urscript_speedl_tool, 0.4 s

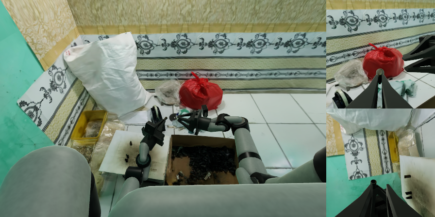R 70 556 484, -89 16 42, 12 98 -14, 18. L -7 554 463, 53 -15 83, 85 11 -52, 5. Base. Camera 818, -1 71 70, 100 1 0

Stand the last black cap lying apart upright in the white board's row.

speedl(in_tool([-0.034, 0.078, -0.060, -0.15, 0.19, -0.42]), a=5) # right
rq_move(202) # right
speedl(in_tool([-0.047, -0.061, -0.092, 0.01, -0.16, -0.47]), a=5) # left
rq_move(254) # left
set_base([0.000, 0.000, 0.000])
